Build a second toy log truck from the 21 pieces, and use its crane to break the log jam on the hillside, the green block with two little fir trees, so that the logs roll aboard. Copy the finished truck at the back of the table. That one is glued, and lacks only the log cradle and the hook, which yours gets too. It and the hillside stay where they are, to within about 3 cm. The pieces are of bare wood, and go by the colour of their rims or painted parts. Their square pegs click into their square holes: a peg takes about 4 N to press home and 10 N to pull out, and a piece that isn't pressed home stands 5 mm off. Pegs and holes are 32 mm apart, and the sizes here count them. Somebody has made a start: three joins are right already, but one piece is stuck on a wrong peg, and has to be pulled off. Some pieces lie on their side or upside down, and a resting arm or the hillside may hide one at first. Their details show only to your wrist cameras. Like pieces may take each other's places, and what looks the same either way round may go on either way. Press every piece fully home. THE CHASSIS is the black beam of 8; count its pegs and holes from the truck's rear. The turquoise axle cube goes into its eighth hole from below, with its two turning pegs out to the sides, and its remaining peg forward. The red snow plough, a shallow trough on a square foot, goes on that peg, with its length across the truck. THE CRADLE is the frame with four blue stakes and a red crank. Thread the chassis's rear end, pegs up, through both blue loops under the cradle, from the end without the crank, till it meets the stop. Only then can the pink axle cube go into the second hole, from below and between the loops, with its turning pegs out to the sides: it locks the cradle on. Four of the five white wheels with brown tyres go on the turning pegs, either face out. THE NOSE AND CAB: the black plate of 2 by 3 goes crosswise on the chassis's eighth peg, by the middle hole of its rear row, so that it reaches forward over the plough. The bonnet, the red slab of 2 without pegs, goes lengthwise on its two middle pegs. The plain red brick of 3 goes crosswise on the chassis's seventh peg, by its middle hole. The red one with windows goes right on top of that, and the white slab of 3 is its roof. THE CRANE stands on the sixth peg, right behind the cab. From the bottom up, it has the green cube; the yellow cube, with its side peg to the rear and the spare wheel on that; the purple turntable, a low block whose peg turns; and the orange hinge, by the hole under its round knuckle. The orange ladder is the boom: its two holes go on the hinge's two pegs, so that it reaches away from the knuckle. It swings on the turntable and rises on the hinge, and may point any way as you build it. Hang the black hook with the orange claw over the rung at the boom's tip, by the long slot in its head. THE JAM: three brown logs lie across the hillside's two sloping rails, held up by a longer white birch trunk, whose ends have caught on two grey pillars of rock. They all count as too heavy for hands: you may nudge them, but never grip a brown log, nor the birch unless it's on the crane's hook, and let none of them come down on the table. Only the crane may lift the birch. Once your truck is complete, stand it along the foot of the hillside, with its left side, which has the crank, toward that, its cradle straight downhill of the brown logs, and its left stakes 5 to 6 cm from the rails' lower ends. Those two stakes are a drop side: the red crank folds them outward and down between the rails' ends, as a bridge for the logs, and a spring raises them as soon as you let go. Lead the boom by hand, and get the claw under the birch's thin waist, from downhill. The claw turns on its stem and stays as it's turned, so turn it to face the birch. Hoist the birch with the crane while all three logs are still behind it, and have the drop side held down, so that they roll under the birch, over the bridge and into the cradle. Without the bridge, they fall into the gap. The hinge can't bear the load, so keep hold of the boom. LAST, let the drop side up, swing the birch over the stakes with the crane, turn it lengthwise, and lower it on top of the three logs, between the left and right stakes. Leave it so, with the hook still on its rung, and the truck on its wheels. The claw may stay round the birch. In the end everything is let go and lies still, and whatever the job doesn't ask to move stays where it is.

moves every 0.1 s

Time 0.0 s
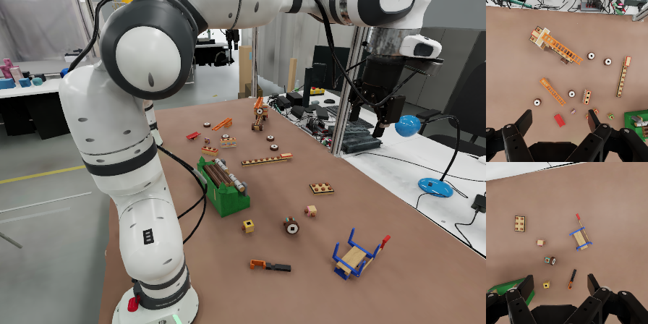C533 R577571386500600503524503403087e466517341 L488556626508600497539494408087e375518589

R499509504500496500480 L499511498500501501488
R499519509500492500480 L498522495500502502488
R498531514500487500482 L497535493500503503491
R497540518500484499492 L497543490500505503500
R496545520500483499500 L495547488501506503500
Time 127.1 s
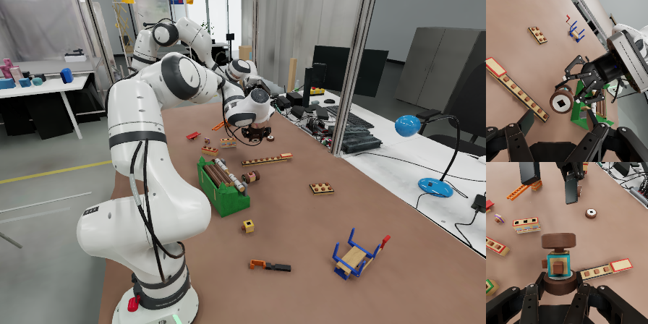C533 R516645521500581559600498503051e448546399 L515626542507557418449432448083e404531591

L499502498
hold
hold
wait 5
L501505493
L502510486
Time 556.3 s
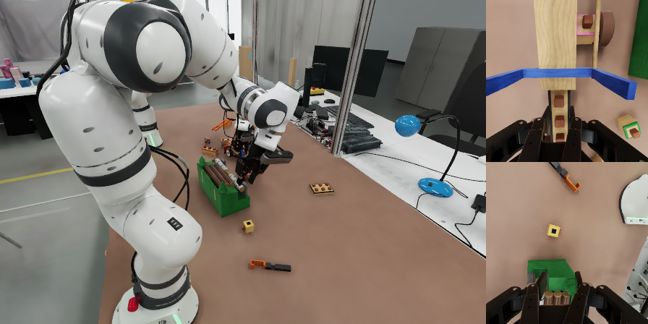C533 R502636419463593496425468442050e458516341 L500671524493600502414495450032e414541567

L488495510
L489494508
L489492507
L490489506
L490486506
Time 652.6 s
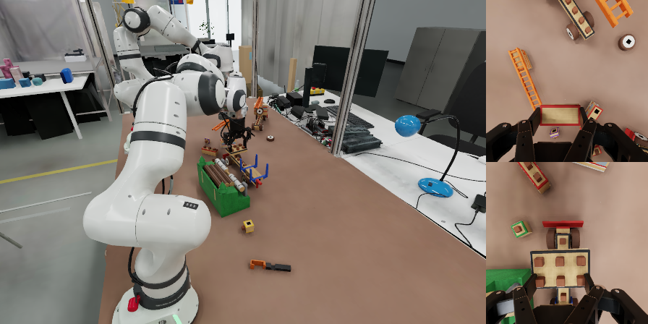C533 R494656513501600498587500548077e462552403 L479636607505600505569500428063e369518596

R499499502
R500499502
R500499502
hold
hold
hold
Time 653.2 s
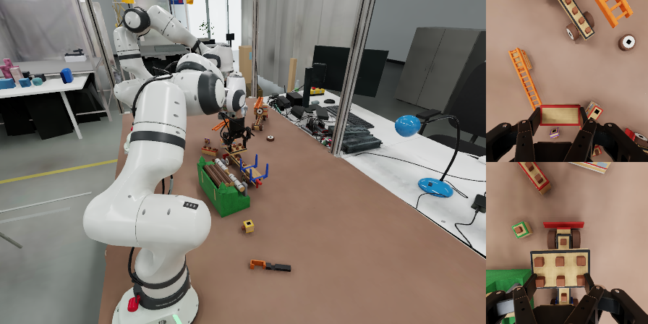C533 R493656513501600499587500549077e462552403 L480636607505600505569500428063e369518596

hold
hold
hold
hold
hold
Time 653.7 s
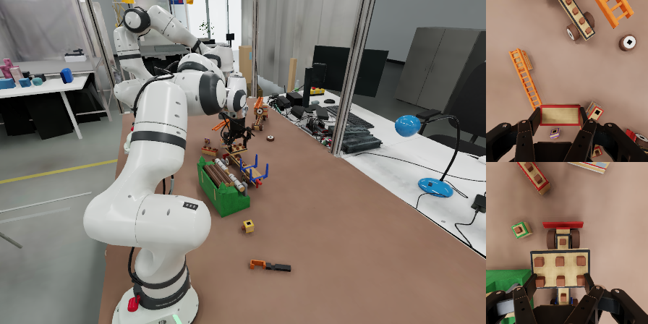C533 R493656513500600499587500548077e463552403 L480636607505600505569501428063e369518595

hold
R496503508
R493506516500501500490
R490509524
R490512529500502499490
R491515529
R492516526
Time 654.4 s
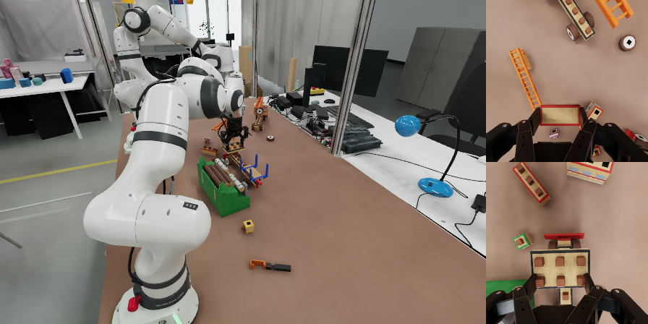C533 R489657519499600501588500547077e462556405 L480636607505600505569500428063e369518595

R494514523
R495512520
R496509516
R497508513
R496508512498500499490
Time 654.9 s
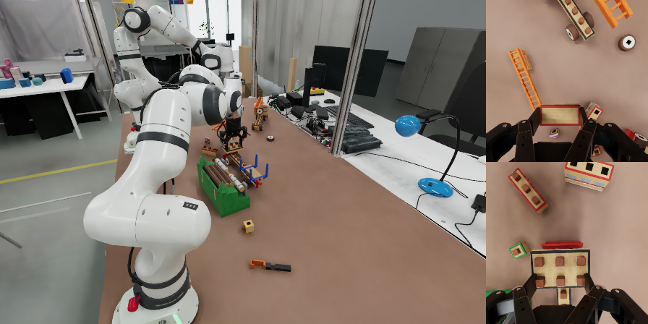C533 R488659524500600501589500546077e462562408 L480636607505600505569500427063e369518595

R497509509
R497511507
R498511505
R498511504
R498510504
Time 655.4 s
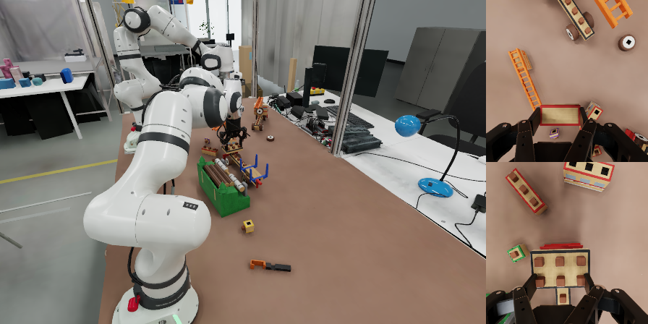C533 R488660525500600501589500546077e463564409 L480636607505600505569500427063e369518595

R498509504
R498508504
R498507505
R498507505
R498506505
R498506504
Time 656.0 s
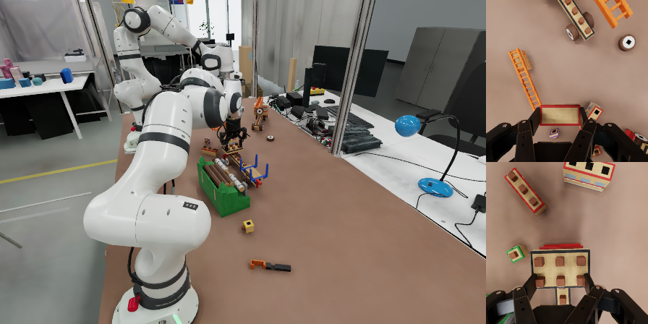C533 R488661525500600501589500546077e463565410 L480636607505600505569500427063e369518595

R498506504
R498506504
R498507504
R498507503
R498507503
R498506503
R498506503
R498506503
R498507503
R498507503
R498506504
R498504504
R498503503
R498502503
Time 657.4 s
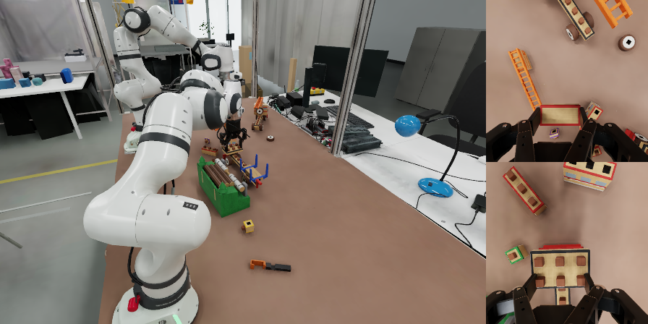C533 R488662525500600501589500546077e463566410 L480636607505600505569500427063e369518595

R498502502
R498502502
R498503502
R498503502
R498503502
R498503502
R498503502
R499502503
R500502502
R502501502
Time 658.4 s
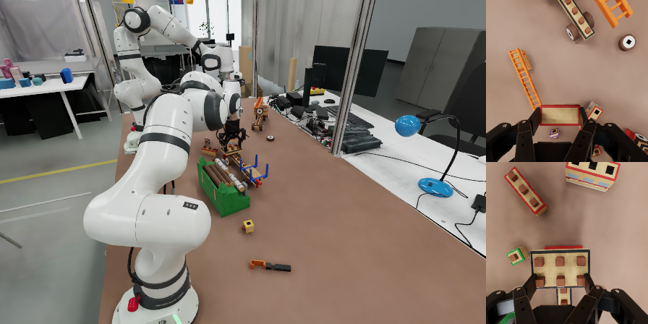C533 R487663526500600500589500546077e462567411 L480636607505600505569500427063e369518595

R503500501
R503499500
R503499500
R503499499
R502499499
R502500499
R502500499
R502500499
R503500499
R503500499
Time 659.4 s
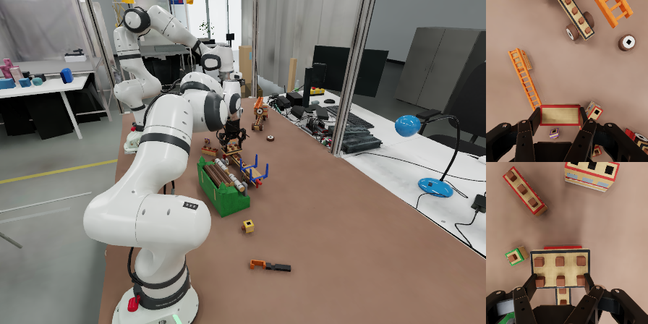C533 R487663526500600500589500546077e462568411 L480636607505600505569500427063e369518595

R503500499
R502500499
hold
hold
hold
R499500499
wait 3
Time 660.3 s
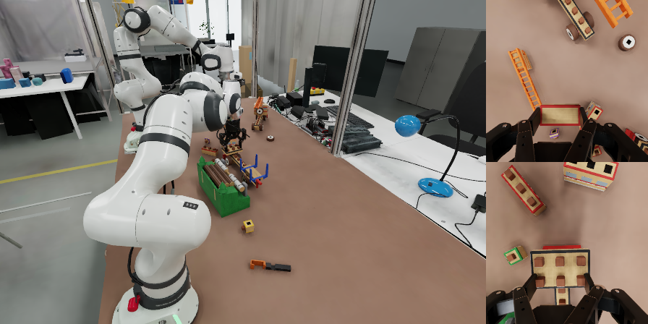C533 R487663526501600500589499546077e462568411 L480636607505600505569500427063e369518595

hold
R500501499
R500502499
R499503499
R499504499
R499504500
R499504500
R499504500
R499505500
R499507500
R499508500
R499508500
R499508500
R499508500
R499508500
R499508500
R499508500
R499508500
R499508500
R499507500
R499507500
R499508500
R499508500
R499508500
R499503500
R499499500
R499496500
R499493500
R499491501
R499488501
R499488501
R499488501
R499488501
R499488501
R499488501
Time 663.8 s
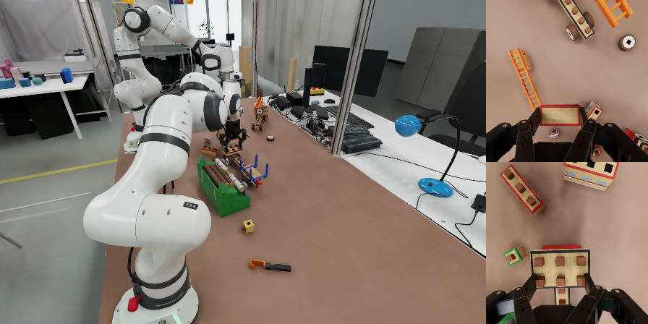C533 R487663526501600500589499546077e462568411 L480636607505600505569500427063e369518595

R499489500
R499491499
R500493498
R500495497
R500496497
R500496497
R500496497
R500496497
R500496497
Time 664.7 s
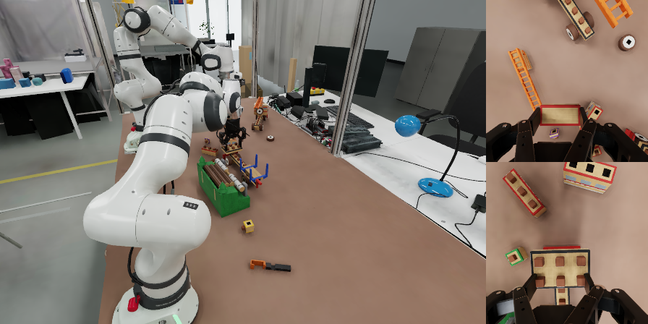C533 R487662526501600500589499546077e462568411 L480636607505600505569500427063e369518595

R500496497
R500497498
R500498498
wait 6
R500502498
R500503498
R500504498
R500505498
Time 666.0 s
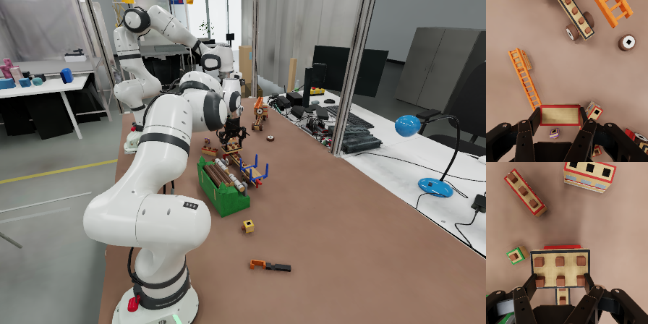C533 R487661526500600500589500546077e462568411 L480636607505600505569500427063e369518595

R500505499
R500505499
R500505500
R500504500
R500504501
R500504501
R500503501
R500503501
R500503501
R500503501
R500503501
R500503501
R500503502
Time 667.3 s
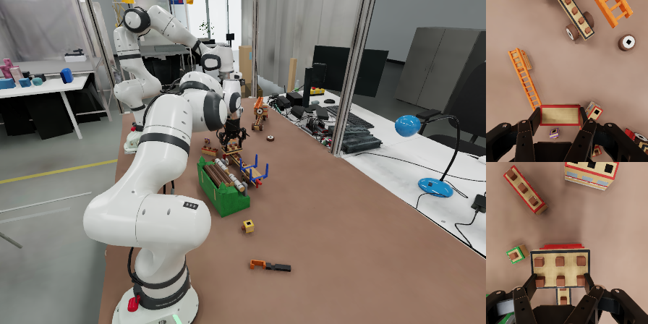C533 R487662525500600499589500546077e462568411 L480636607505600505569500427063e369518595

R500502502
R500501503
R500502503
R500502503
R500502503
R500502503
R500501503
R500501503
R500501502
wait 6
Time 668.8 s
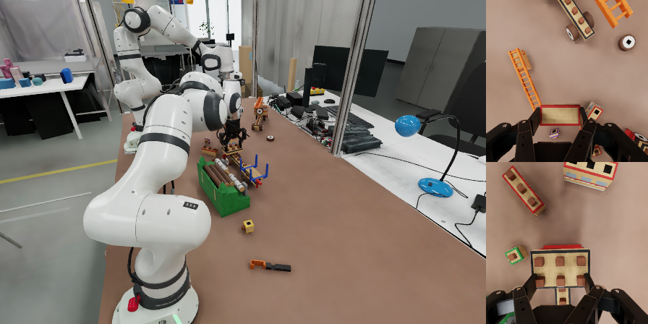C533 R487662526500600500589500546077e462568411 L480636607505600505569500427063e369518595

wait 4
R500502501
R500503501
R500504501
R500505501
R500505501
R500505501
R499505501
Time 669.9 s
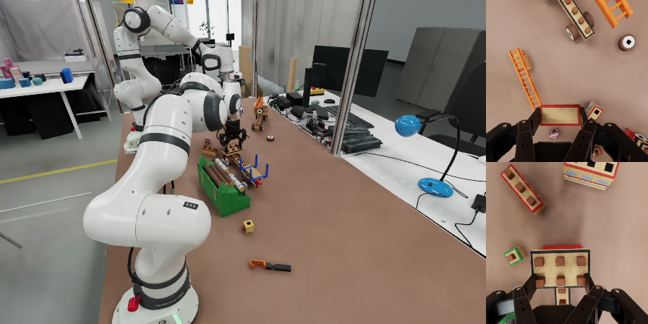C533 R487664526501600500589500546077e462568411 L480636607505600505569500427063e369518595

R499505501
R499506501
R500506501
R500505501
R500503501
